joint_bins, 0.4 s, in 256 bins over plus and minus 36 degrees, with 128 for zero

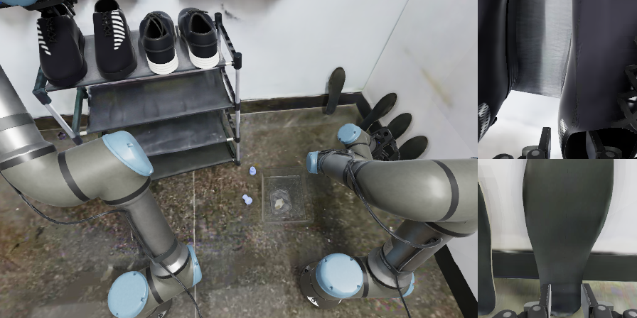R joints -94 -101 -127 -36 40 81, 432 -675 139, 0 -79 -61, -100 -2 4, 32. L joints -66 -114 -18 -105 83 183, 675 427 673, 51 12 -86, -32 95 -6, 35. Camera -111 -9 1007, 57 -4 -82, -8 -100 -1

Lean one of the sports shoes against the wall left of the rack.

128 128 128 128 128 128 91 128 130 122 132 128 128 102
